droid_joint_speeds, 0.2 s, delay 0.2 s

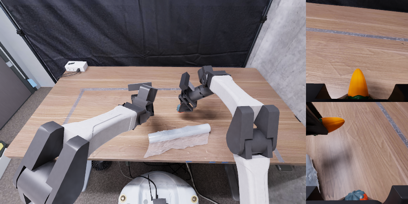R joints 2 139 127 -60 -43 -63, 517 -141 84, 20 70 -69, 96 -29 -2, 39. L joints -29 114 83 -9 -26 -23, 484 49 104, 81 5 -58, 9 -99 4, 35. Camera 38 12 641, 69 -1 -73, -2 -100 0

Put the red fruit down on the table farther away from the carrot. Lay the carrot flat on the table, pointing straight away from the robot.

[-0.23, 0.14, 0.19, 0.09, 0.08, 0.25, 1.00, -0.05, 0.50, 0.74, -0.16, 0.06, 0.10, 1.00]
